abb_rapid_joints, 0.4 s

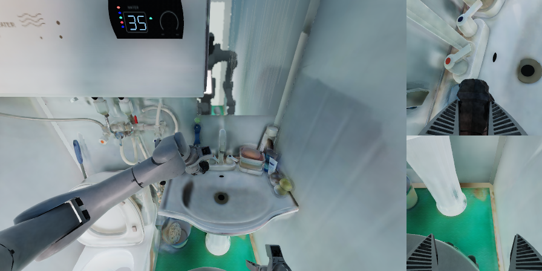R joints -90 0 1 -116 1 -47 -1, 299 -242 -103, 49 -2 -87, -2 -100 1, 119. L joints 13 33 56 -119 31 71 -57, 597 33 204, 55 -24 -80, -84 -23 -50, 43. Base. Camera 46 25 744, 84 -1 -54, -1 -100 0
T_ROB_R: MoveAbsJ [-89.7,-0.2,0.9,-116.3,0.9,-47.2,-0.8], vmax, fine, tool0;
T_ROB_R: g_MoveTo 119.2;
T_ROB_L: MoveAbsJ [12.8,33.3,55.7,-119.1,31.3,71.1,-57.3], vmax, fine, tool0;
T_ROB_L: g_MoveTo 43.1;
Set_base [0.0,0.0,0.0];

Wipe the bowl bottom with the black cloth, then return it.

T_ROB_R: g_MoveTo 119.1;
T_ROB_L: MoveAbsJ [14.4,32.7,55.4,-119.8,35.5,71.3,-59.6], vmax, fine, tool0;
T_ROB_L: g_MoveTo 39.2;
Set_base [-0.1,0.0,0.0];
